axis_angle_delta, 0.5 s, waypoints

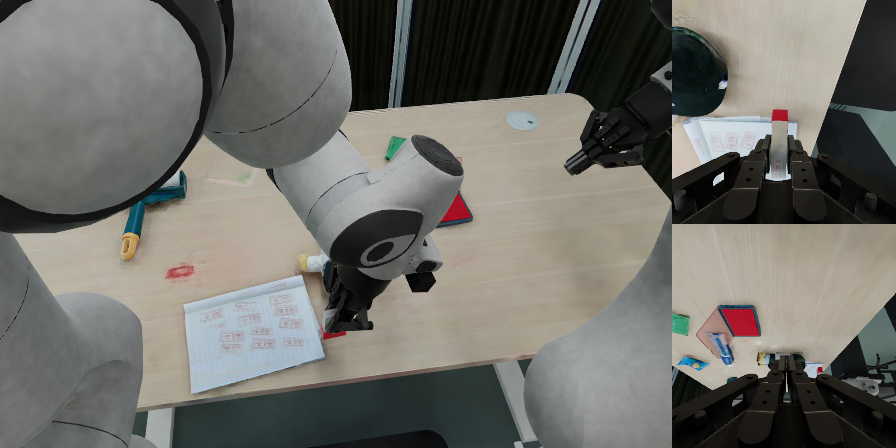R 460 -398 192, -10 70 -71, -99 -14 0, 2. L 261 21 83, -3 36 -93, -98 -19 -4, 14. Camera -138 40 740, 67 -4 -74, -7 -100 -1

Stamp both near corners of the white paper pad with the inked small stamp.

right position: 0.0 0.0 0.0; rotation: 0.60 -0.75 -0.30 0.1; gripper: 0.0
left position: 0.1 4.5 -0.9; rotation: -0.85 0.44 0.28 4.1; gripper: 0.0
